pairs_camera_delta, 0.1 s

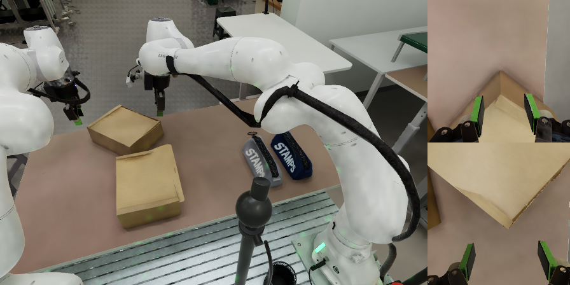R -222 -133 999, -16 74 65, -25 -67 70, 78. L -533 -95 984, 0 72 69, -25 -67 70, 51. Camera 741, 0 -72 -69

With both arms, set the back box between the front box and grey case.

R: position x=+0 y=+0 z=+0 rotation rx=+0.0 ry=+0.0 rz=+0.0 grip=-2 | L: position x=+1 y=+0 z=+1 rotation rx=+0.0 ry=+0.1 rz=+0.0 grip=-1
